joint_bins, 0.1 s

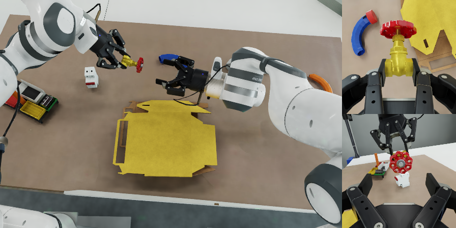R joints 30 11 -2 -125 122 117 -138, 520 64 221, 21 98 -1, 97 -21 -10, 87. L joints -8 -2 -5 -116 -39 118 113, 549 188 221, 3 -56 -83, -96 21 -18, 39. Camera 8 1 965, 43 2 -90, 7 -100 2

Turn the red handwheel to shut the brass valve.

128 128 128 128 128 128 128 255 128 128 128 128 128 128 128 0
